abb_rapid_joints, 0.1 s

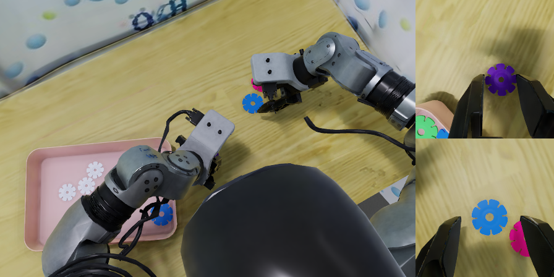R joints -48 -56 37 12 21 22 60, 304 -151 41, 17 55 -82, 95 -31 -1, 51. L joints -63 34 -51 -14 -89 72 34, 234 -18 43, 23 -43 -87, -87 -50 1, 30. Camera 87 48 713, 25 -11 -96, -39 -92 0
T_ROB_R: MoveAbsJ [-48.1,-56.5,37.5,12.2,20.5,22.0,60.0], vmax, fine, tool0;
T_ROB_R: g_MoveTo 51.2;
T_ROB_L: MoveAbsJ [-62.6,34.2,-51.5,-14.4,-89.1,72.1,34.2], vmax, fine, tool0;
T_ROB_L: g_MoveTo 29.8;

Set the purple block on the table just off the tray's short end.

T_ROB_R: g_MoveTo 50.7;
T_ROB_L: MoveAbsJ [-65.2,30.3,-54.7,-10.4,-82.7,71.1,28.1], vmax, fine, tool0;
T_ROB_L: g_MoveTo 27.3;
